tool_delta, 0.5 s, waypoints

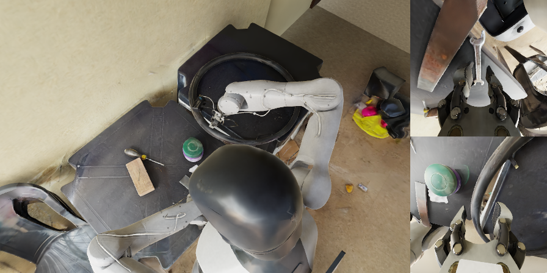R 42 1036 592, -29 95 12, 39 1 92, 62. L -9 1176 172, 9 100 0, 0 0 -100, 26. Camera 1198, 0 90 44, 100 0 0

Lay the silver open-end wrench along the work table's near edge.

R500500500500500500502 L499500509501500501501
